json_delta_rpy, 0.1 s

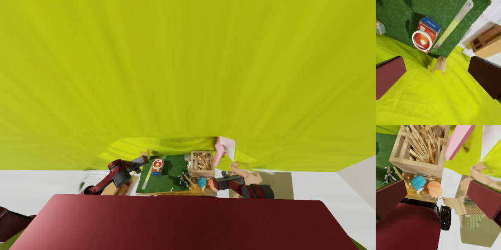R 369 -228 214, 52 9 -85, 18 -98 0, 92. L 435 334 237, 42 0 -91, -45 87 -21, 91. Base. Camera 91 -1 965, 73 1 -68, 2 -100 1

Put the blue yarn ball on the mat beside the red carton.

{"left": {"grip": 1.00}, "base": {"forward": 0.0, "left": 4.9, "turn_left": 0.0}}
